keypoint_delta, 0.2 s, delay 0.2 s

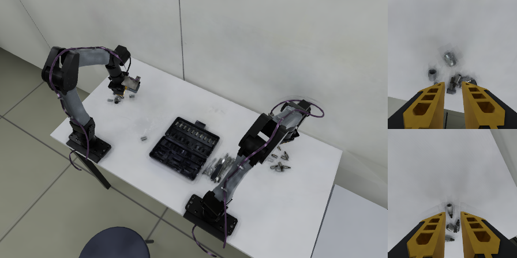R 378 999 548, 7 100 6, 96 -8 27, 21. L -346 984 826, 3 100 6, -25 7 -97, 24. Camera 1035, 0 85 52, 100 0 0

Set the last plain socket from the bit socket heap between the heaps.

R490447480509498531498501482 L500502501507501517506498507
